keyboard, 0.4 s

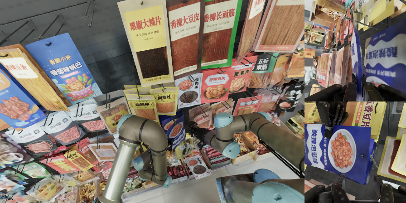R 88 815 561, -48 44 76, -37 -89 28, 55. L -29 977 586, 71 26 65, -68 7 73, 9. Camera 1800, -12 70 71, 98 17 0

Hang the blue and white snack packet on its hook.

R> x1 L> a2 f2 w5 i1 j1 x9
